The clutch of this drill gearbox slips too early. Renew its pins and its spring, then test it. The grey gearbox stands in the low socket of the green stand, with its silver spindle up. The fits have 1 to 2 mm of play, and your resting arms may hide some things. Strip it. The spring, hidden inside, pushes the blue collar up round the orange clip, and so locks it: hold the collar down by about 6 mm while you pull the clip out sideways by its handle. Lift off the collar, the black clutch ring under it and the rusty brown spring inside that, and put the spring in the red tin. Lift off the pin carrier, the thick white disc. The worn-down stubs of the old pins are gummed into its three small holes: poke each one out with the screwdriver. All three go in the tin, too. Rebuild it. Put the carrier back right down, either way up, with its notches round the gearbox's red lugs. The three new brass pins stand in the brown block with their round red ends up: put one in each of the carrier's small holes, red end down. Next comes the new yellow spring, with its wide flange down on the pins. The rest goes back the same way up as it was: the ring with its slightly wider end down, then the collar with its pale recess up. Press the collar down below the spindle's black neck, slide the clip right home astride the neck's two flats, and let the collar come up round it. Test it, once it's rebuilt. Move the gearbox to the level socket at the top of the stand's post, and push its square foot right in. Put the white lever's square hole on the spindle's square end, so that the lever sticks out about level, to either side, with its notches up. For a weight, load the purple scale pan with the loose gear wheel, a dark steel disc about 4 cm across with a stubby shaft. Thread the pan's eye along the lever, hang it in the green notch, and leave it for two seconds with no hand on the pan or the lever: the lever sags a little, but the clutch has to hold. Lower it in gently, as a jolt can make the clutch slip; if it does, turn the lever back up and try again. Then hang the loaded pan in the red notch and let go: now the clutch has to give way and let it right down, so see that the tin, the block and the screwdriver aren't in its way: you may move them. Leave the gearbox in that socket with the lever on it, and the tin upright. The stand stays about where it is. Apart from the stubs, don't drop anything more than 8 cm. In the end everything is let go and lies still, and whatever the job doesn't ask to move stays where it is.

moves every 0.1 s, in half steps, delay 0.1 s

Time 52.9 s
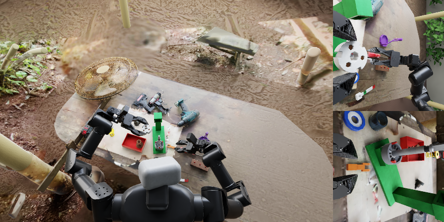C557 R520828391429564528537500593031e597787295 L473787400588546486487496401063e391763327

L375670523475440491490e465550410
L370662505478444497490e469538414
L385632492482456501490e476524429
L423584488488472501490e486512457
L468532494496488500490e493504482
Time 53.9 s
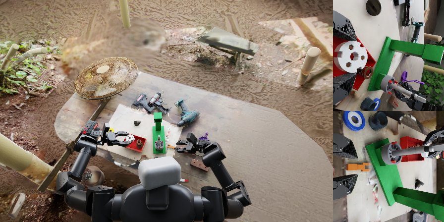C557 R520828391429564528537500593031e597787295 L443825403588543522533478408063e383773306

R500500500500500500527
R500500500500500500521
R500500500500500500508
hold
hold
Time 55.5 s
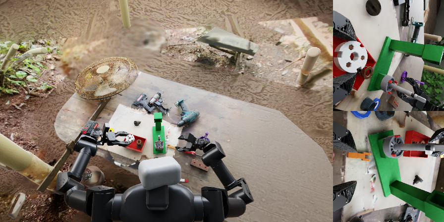C557 R522825399436567538530476592058e601783297 L443825403588543522533478408063e383773306

R503430560575462450500e550432533
R494428538577454448500e554424529
R487436511573448448500e553416521
R483458479565442448500e551414511
R489482453555442451500e546416499
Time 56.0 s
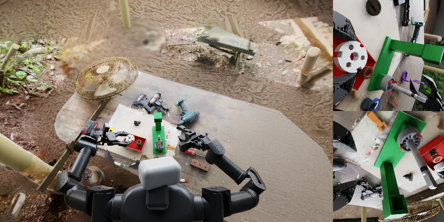C557 R522808409445559559474420554058e613765304 L443825403588543522533478408063e383773306

R502508434542444456500e540420490
R514524423530448460500e533430484
R524532429520458467500e525442481
R523530441513470477500e517458483
R516520463505482486500e509474489
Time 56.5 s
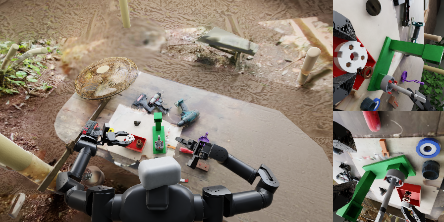C557 R524811393440561552432427507058e622748301 L443825403588543522533478408063e383773306

R507508484502494494500e504490496
hold
hold
hold
hold
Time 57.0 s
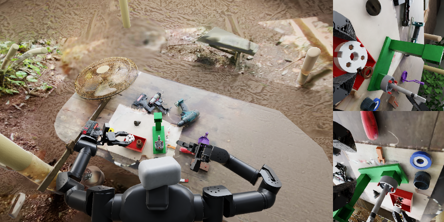C557 R525813389440563550429430503058e623746300 L443825403588543522533478408063e383773306

R492496500502496502500e498502504
R472488504510484501500e495506514
R450482505518470501500e488508531
R432478498524458501500e482508545
R423482488528446498500e477504555
R429492476526438493500e472496568
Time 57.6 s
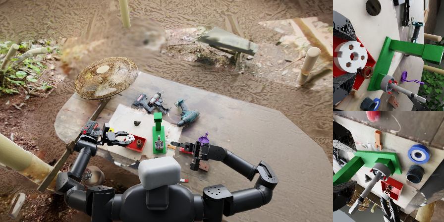C557 R513809388427555541433431474058e620746307 L443825403588543522533478408063e383773306

R448510469523434485500e466486576
R476524467519432477500e462472578
R511538473512436467500e458460578
R547540489508444460500e458450572
R576534506504454456500e459442562
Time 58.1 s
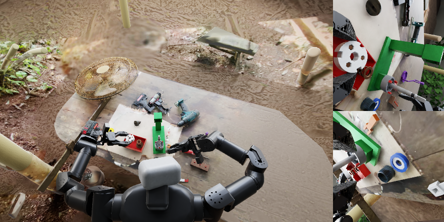C557 R507815378425566503452449429058e612741324 L443825403588543522533478408063e383773306

R591520519502466456500e463440552
R592506527500478460500e468444540
R576496528500486468500e475456527
R549494521501494480500e485472515
R519496511502498492500e492488506
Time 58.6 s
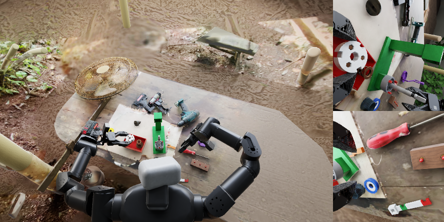C557 R527819381452587488457464418058e604729335 L443825403588543522533478408063e383773306

R506500504
hold
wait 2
R510528499503494484500e479496519
R536578506515478447500e435484552
R565594522530464420500e398472572
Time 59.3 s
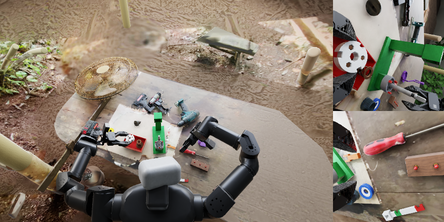C557 R531823383464592489456472415058e601727338 L443825403588543522533478408063e383773306

R562558529528466432500e409472555
R533518516514482467500e455486524
R510504503504496492500
R502500500
hold
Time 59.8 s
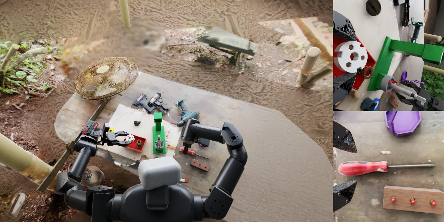C557 R540833387500600500466500406058e587723347 L443825403588543522533478408063e383773306

hold
R500506498
R500512498500498500500
R498516498
R500514498498496500500
R500512500
R502512500
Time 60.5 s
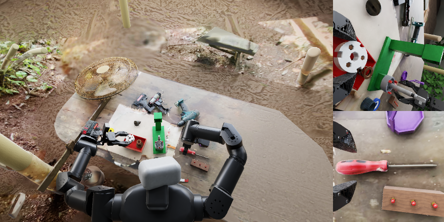C557 R540836387500600500468500405058e586725347 L443825403588543522533478408063e383773306

R500512500
R500512500
R500510502502498498500
R500510500
R500510498
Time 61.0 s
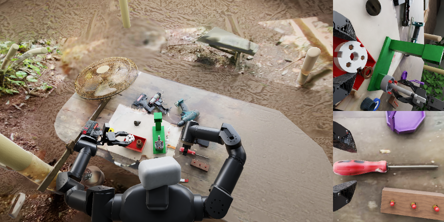C557 R540838387500600500469500405058e586726347 L443825403588543522533478408063e383773306

R500510498498498500500
R498510500
R500510502
R500512500500498500500
R500508500
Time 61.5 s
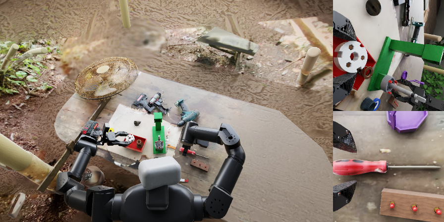C557 R540840387500600500470500405058e585727348 L443825403588543522533478408063e383773306

R502504498500500500460
R500502500500500500460
R500502500500500500460
R500502498500500500469
R500502498500500500469
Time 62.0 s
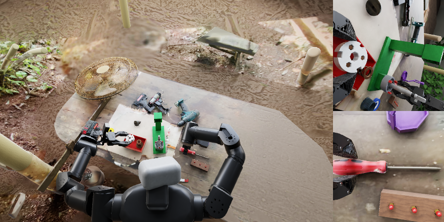C557 R540841387500600500471500404032e585727348 L443825403588543522533478408063e383773306

R500502500500500500469
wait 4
R500486498
R500472498
R498460502
R496456504
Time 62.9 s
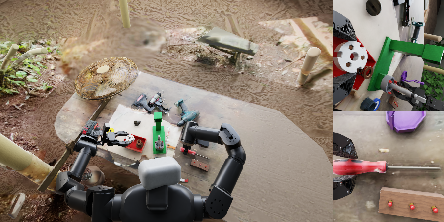C557 R540838386501600499471500404032e587725347 L443825403588543522533478408063e383773306

R492432504507502512490
R486408507513506523490
R487394513518510529490
R482392509518508529490
R490434507511504517490
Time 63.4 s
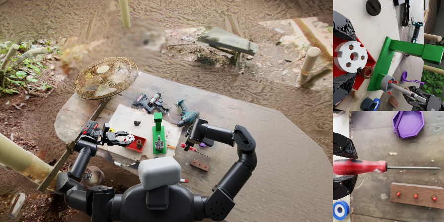C557 R538819387485599508466502406032e597718340 L443825403588543522533478408063e383773306

R494474504504500506490
R498496500
hold
hold
hold
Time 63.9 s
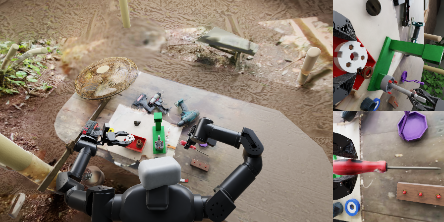C557 R537814388481597511465503406032e602717336 L443825403588543522533478408063e383773306

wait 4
R471486512504500508490e498502502
R400450544517502525490e489506511
R320396580531508546490e475510521
R281342594535514562490e467512528
R290310588532518566490e467516528
R340318569521520559490e471516524
